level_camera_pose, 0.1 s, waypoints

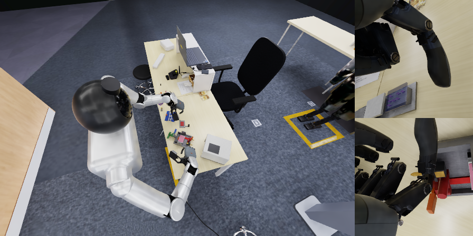R 34 1010 334, -34 94 2, 6 0 100, 34, tips 22 90 50, 6 149 132, -22 87 78, -43 102 82, -63 120 75. L -5 971 706, -31 95 9, -95 -29 -14, 59, tips 20 -58 57, 16 -155 141, -18 -101 59, -38 -117 63, -56 -130 67. Camera 1081, 0 83 56, 100 0 0
R509753334466594502506500600034t500500500i500500500m500500500r500500500l500500500 L499743426469595509405471486059t500500500i500500500m500500500r500500500l500500500

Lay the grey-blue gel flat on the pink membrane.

R508753334467594502507500600040t500501499 L498742434466594505407467480066i500502500
